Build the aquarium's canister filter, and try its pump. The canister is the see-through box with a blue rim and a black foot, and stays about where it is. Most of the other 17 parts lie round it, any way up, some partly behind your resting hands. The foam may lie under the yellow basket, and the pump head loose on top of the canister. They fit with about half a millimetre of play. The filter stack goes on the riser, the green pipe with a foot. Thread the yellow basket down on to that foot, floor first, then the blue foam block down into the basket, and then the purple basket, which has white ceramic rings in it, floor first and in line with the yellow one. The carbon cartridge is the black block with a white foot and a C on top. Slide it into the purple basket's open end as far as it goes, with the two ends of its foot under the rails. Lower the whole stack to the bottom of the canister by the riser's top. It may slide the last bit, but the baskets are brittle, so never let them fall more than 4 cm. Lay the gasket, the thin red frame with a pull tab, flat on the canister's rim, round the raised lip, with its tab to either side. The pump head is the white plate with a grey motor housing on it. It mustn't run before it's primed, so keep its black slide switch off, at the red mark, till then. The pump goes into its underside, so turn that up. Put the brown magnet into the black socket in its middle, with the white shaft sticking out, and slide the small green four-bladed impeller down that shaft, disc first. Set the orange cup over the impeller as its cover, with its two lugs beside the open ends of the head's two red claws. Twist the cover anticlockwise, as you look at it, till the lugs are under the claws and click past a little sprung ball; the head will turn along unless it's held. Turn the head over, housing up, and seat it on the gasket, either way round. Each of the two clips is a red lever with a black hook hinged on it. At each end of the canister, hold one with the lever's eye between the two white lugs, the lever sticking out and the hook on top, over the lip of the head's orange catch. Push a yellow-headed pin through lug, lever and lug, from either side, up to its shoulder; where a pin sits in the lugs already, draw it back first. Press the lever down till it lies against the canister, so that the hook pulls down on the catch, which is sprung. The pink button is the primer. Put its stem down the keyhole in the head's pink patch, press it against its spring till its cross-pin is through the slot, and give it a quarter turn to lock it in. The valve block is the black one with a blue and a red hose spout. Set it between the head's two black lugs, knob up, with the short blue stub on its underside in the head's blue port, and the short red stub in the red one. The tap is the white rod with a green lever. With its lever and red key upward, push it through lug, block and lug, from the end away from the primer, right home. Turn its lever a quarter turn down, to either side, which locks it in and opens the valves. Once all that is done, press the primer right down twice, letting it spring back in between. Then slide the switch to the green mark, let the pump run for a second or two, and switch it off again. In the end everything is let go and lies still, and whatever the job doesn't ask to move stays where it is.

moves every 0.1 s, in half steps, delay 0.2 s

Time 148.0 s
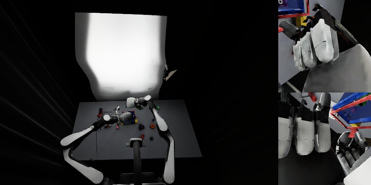C552 R493760411499600493599500485089 L475761380500600499599500514020

L499506502
L500504500
hold
hold
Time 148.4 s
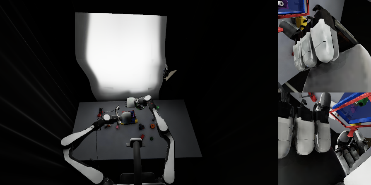C552 R493760411499600493599500485089 L475761381500600499599500515020

L500504500
L498508499
L498514499
L498516499
L500512500
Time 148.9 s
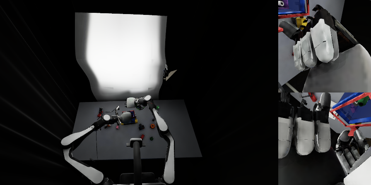C552 R493760411499600493599500485089 L475762381500600499599500515020

L500506500
hold
hold
hold
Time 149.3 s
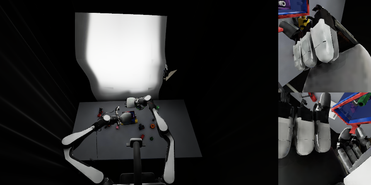C552 R493760411499600493599500485089 L475764381500600499599500515020

hold
L499500502498500499518
L499500502498500499518
L500500500500500500514
L500500500500500500508
L500500500500500500506
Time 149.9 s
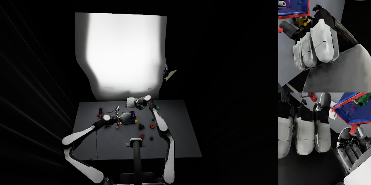C552 R493760411499600493599500485089 L475764381501600498599499515026

L500500500500500500505
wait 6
L502478497
L505458496
L500444500510496497500
